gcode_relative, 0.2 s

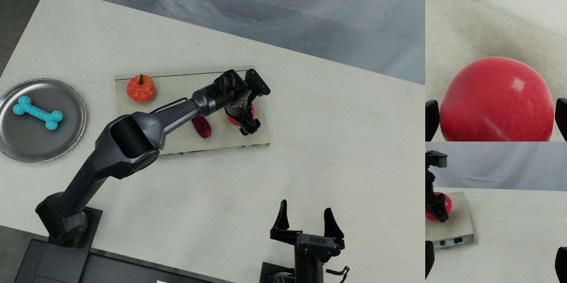R 178 -251 196, 96 14 -24, 13 -99 -5, 100. L 414 -49 83, 21 -19 -96, -66 -75 0, 99. Camera -1 6 953, 34 -1 -94, 28 -96 11

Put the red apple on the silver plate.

T2 G91 G1 X0.0 Y0.0 Z0.0 A0.0 B0.0 C0.0 S99.8
